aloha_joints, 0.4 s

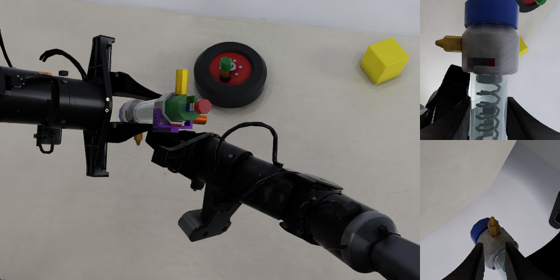R joints 41 90 -41 -47 -35 -94, 275 41 226, 43 85 -31, -44 50 75, 19. L joints -18 77 -54 -55 40 -68, 291 56 267, 38 -71 -59, 88 8 48, 30. Camera 10 -61 722, 48 7 -87, 14 -99 0
[-0.323, 1.343, -0.945, -0.960, 0.706, -1.191, 0.30, 0.708, 1.571, -0.711, -0.822, -0.617, -1.643, 0.19]

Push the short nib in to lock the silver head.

[-0.331, 1.335, -0.939, -0.963, 0.679, -1.189, 0.00, 0.715, 1.579, -0.707, -0.865, -0.620, -1.632, 0.19]
